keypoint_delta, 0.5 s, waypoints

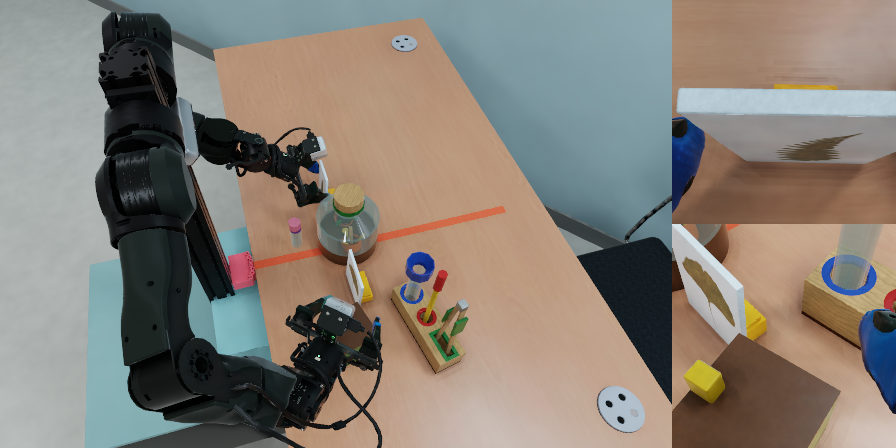R 28 750 338, 42 34 84, 89 0 -45, 80. L -32 855 710, 69 70 18, 26 -1 -97, 79. Camera 922, 0 82 57, 100 0 0

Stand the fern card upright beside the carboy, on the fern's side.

R500500500496500502504500498 L435448499511478476532479490
